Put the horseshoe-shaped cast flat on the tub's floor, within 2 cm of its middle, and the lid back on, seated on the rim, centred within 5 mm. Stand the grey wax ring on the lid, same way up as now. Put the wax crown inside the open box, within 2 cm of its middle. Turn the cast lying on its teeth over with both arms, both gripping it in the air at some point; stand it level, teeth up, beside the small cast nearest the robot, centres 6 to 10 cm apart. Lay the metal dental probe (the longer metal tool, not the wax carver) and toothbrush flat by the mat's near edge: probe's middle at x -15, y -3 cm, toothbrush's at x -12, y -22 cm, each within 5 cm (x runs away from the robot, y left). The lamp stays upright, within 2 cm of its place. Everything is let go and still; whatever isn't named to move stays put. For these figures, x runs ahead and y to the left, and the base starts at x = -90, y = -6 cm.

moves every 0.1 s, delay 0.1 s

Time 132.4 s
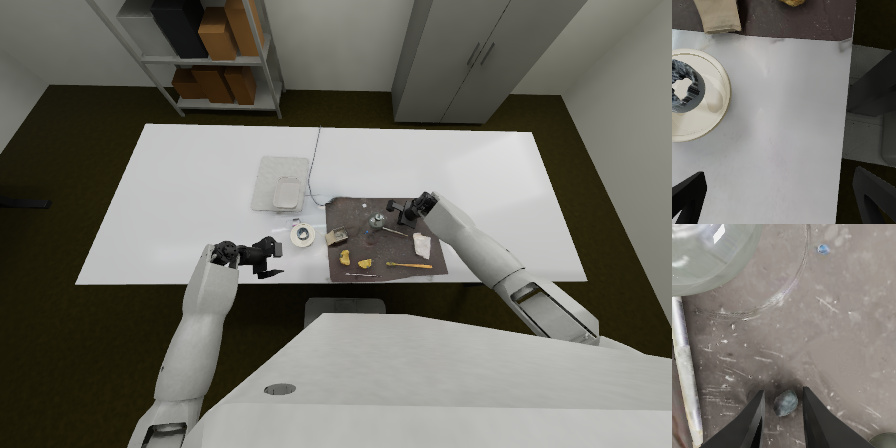C569 R574727337480598507536501593021e621636238 L453697289557582508515500401089e424639177 E500569

R501499500500500500491
R501499501500500500493
R501499500500500500493
R500499500500500500495
R500499500500500500495
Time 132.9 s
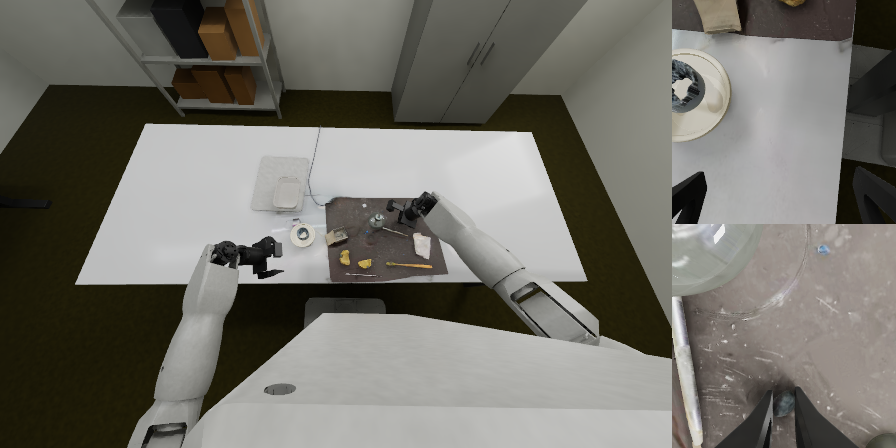C569 R575727337480598507536501593014e621636238 L453697289557582508515500401089e424639177 E500569

R500494500500500500505
R500489500
R500471500
R501455499
R502467501
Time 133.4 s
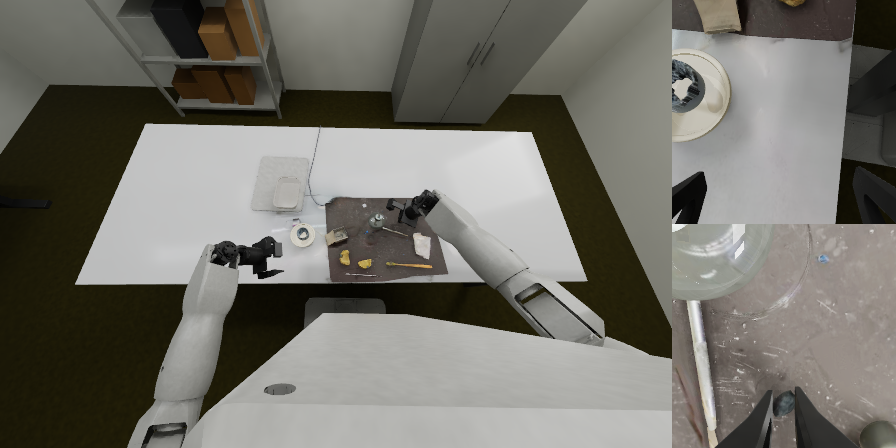C569 R574720336480598506536501593014e623635238 L453697289557582508515500401089e424639177 E500569

R504487502
R503499499
R498501496
R499500497
hold
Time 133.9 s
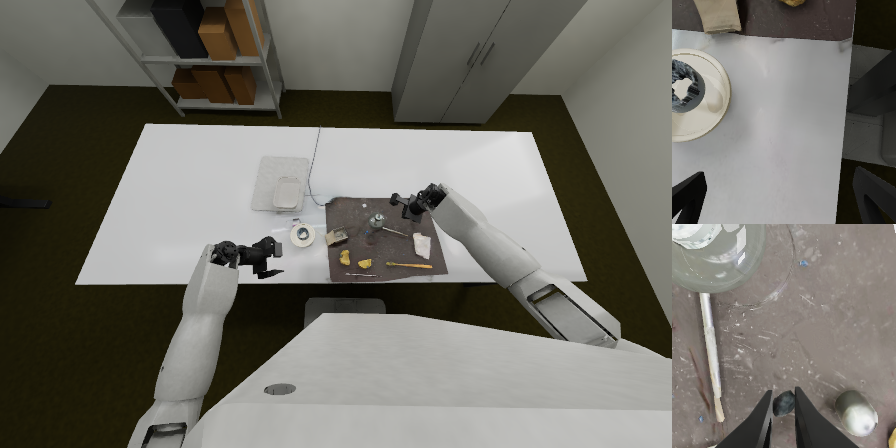C569 R575714338481598508536500593014e627632238 L453697289557582508515500401089e424639177 E500569

R499498500
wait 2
R487497492500497500500
R474496485500493500500
R467496480500490500500
R467496481500490500500
R469494484501491499500
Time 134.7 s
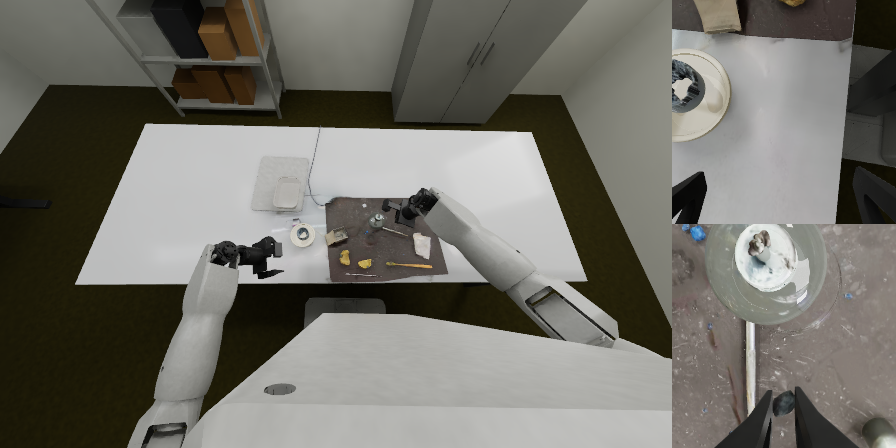C569 R566714332480598505527501596014e626633237 L453697289557582508515500401089e424639177 E500569

R469494485501491499500
R467493486500491500500
R466492489501491500500e487506503
R467492492501491500500e486506503
R463493492501490500500
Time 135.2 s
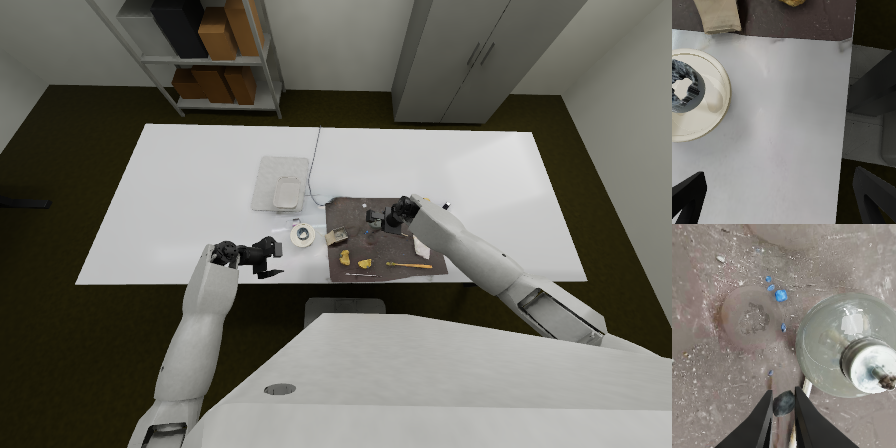C569 R551712323481598501512501599014e623634238 L453697289557582508515500401089e424639177 E500569

R462494493501489500500
R464492498501490500500
R464491503502490500500
R464491507502489500500
R463491507501489500500e475504517
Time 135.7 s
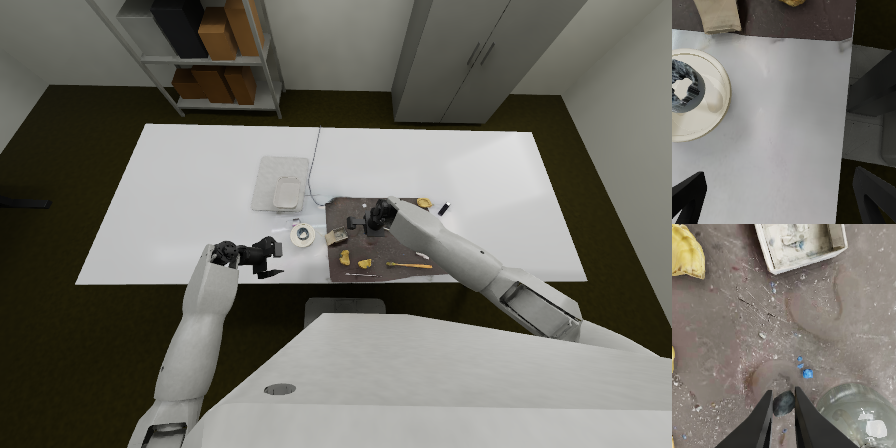C569 R533711319482598497494502600014e616637243 L453697289557582508515500401089e424639177 E500569

R463493506501490500500e472504516
R464495505501491501500
R471497503501491500500
R478497506502493499500
R488496506501496500500
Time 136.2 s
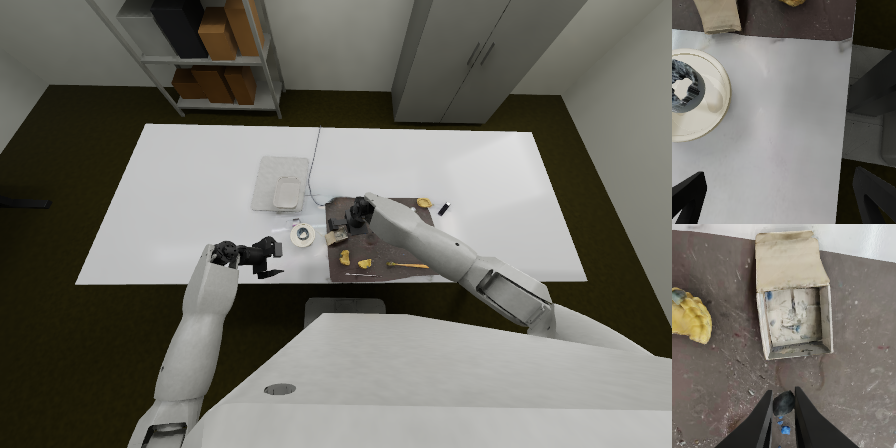C569 R517709320483598495478501597014e605638251 L453697289557582508515500401089e424639177 E500569

R492501504
R493506501
R493507500
R492504500
R491504500
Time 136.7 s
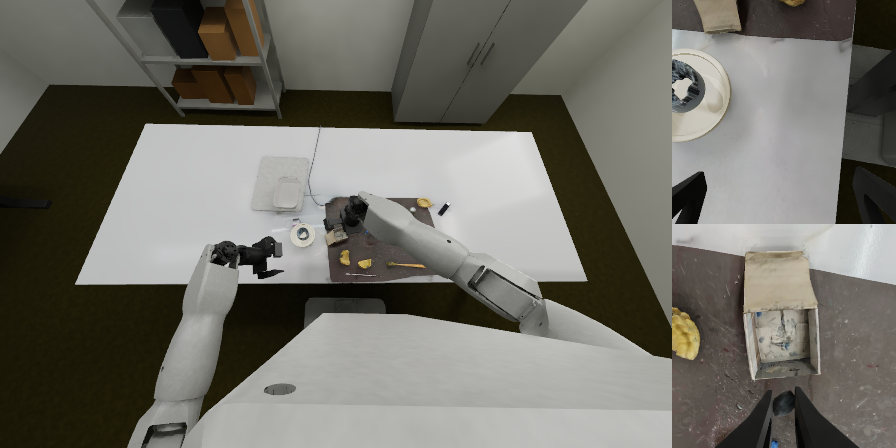C569 R513711322483598494476501597014e601639253 L453697289557582508515500401089e424639177 E500569

R493505500
R494505500
R495504499
R496502500
hold
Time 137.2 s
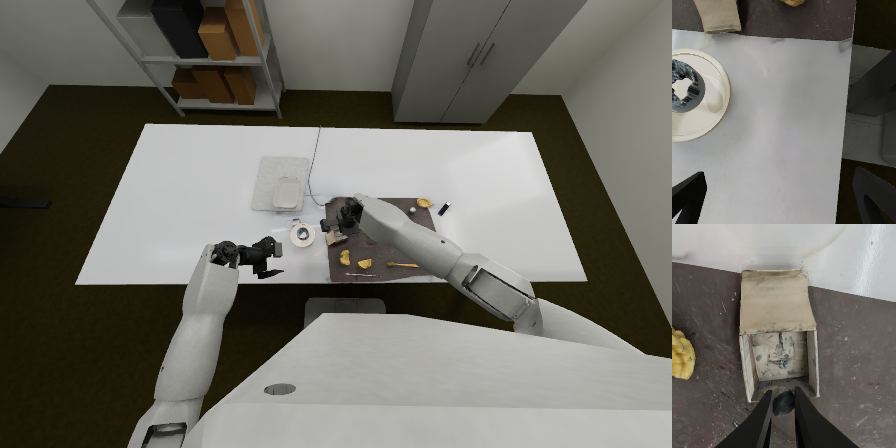C569 R510713321482598494476501597014e598640253 L453697289557582508515500401089e424639177 E500569

hold
hold
hold
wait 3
R497505498501498499500
R493511495501496499500
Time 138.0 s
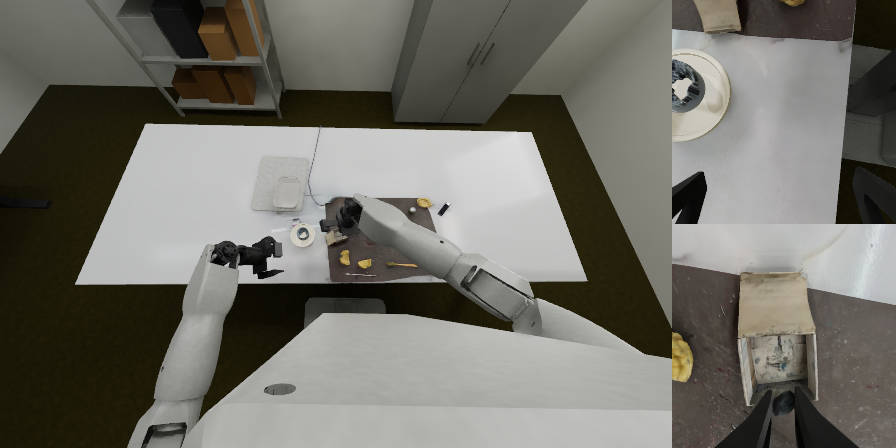C569 R509714321483598495475500597014e598640253 L453697289557582508515500401089e424639177 E500569

R493515494500496500500
R495513498
R499509499
R500507499
R499506500
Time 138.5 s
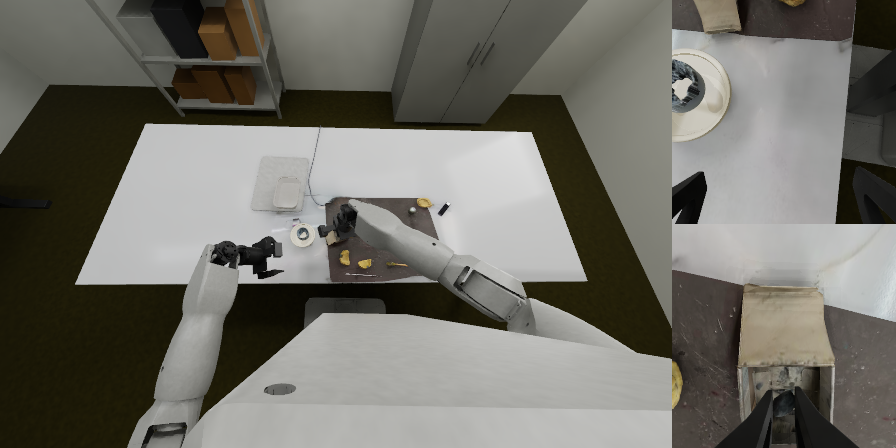C569 R507720320484599495471500596014e595641252 L453697289557582508515500401089e424639177 E500569

R499507500
R500506499
R500504499
R500504499
R500505500
